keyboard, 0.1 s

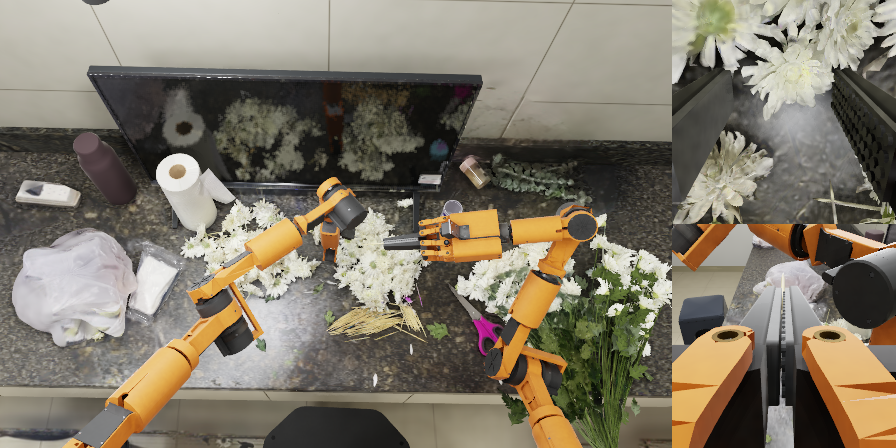R 121 944 379, -96 27 0, 0 1 100, 1. L 19 1295 508, 4 100 1, -14 1 -99, 49. Camera 1315, 2 91 40, 100 -2 0

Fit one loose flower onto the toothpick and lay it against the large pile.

R> x1 L> x20
